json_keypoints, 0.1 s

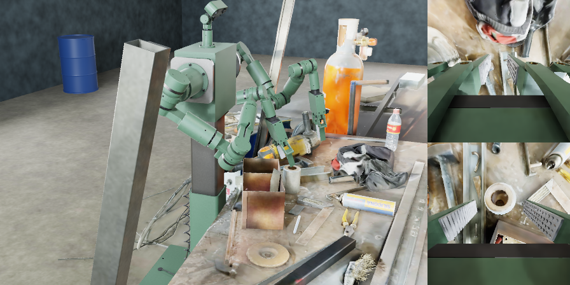R 427 -21 140, 31 22 -93, 59 -81 0, 84. L 536 220 191, 18 9 -98, 47 -88 0, 32. Base. Camera 719 -1845 892, -31 89 -34, 95 33 0
{"right": {"points": [390.2, -48.1, 251.2, 396.4, 20.6, 140.2, 457.3, -63.5, 140.1]}, "left": {"points": [514.6, 208.7, 308.1, 548.4, 197.2, 190.6, 524.0, 243.0, 190.5]}, "base": [0.0, 0.0, 0.000]}

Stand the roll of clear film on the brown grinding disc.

{"right": {"points": [392.3, -46.2, 246.0, 398.4, 23.2, 135.2, 459.6, -61.6, 134.9]}, "left": {"points": [514.6, 208.5, 308.0, 548.4, 196.9, 190.5, 524.0, 242.7, 190.4]}}
